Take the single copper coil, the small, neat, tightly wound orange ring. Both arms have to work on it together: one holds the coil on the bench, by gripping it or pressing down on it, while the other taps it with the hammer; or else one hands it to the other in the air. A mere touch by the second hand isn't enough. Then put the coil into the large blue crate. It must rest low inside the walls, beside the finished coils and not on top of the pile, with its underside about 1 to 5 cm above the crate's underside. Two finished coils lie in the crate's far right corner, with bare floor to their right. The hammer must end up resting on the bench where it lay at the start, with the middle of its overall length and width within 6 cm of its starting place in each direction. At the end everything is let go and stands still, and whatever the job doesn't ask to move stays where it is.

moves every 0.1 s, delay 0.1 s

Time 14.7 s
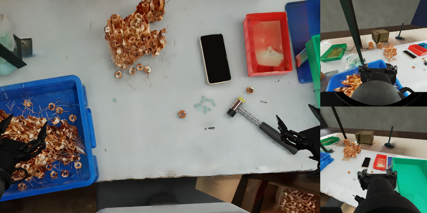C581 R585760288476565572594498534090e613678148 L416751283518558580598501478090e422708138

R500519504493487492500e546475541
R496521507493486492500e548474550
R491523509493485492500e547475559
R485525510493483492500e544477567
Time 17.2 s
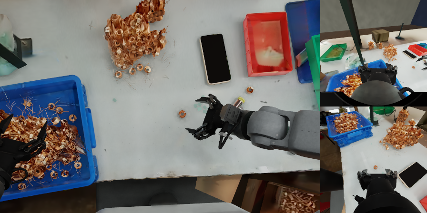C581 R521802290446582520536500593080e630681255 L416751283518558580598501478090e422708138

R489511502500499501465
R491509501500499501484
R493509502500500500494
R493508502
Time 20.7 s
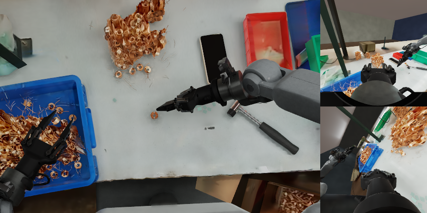C581 R491779291409536478521584551000e618690268 L441749284546531583588495452050e422706137

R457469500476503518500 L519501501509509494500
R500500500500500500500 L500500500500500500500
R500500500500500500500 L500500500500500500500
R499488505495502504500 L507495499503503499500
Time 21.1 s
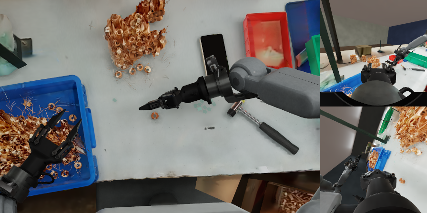C581 R485773291405522477513592537000e613695271 L445748284552524582585496447050e421708139

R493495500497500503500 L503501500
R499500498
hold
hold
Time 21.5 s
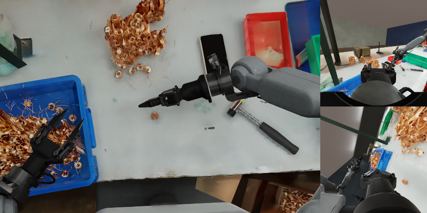C581 R483771292405519476510593534000e614695270 L446749284554523581584496446050e421708139

hold
R504500498504499497540
R508501497508499494540
R515502497514498490540
R520504496519497486522
R522507496524496484510
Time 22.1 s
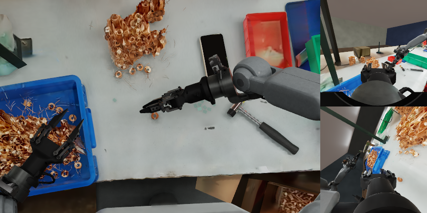C581 R488775289410537478522583552046e618689268 L446749284554523581584496446050e421708139

R521510496526495483500
R519516495526495482500
R515519495525496483500
R511526494525496483500
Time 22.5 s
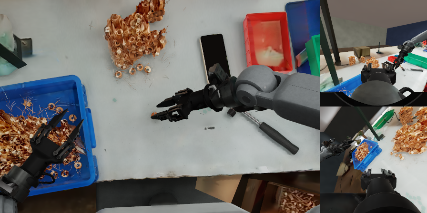C581 R496783289425565493535549580049e623683265 L446749284554523581584496446050e421708139

R509531494525495482500
R504532492522495484500
R499532490518495486500
R497526490512496490500
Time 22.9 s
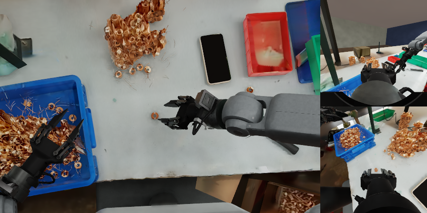C581 R500796290443580516538509592049e621685266 L446749284554523581584496446050e421708139

R496519490508496494500
R498510494504498497500
R499504495
hold
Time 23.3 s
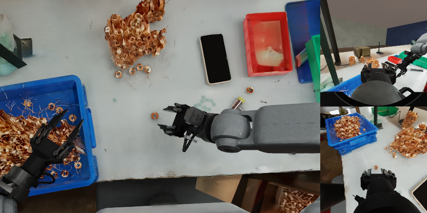C581 R499801288446582520535500594049e617689269 L446749284554523581584496446050e421708139

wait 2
R498502500500500500496
R497504501
R496504502
R496504503
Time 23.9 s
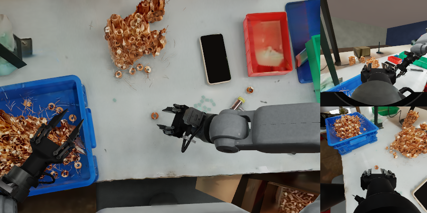C581 R498802288446582520535500594046e616690270 L446749284554523581584496446050e421708139

R495504503
R496504503
R496504503
R496504504
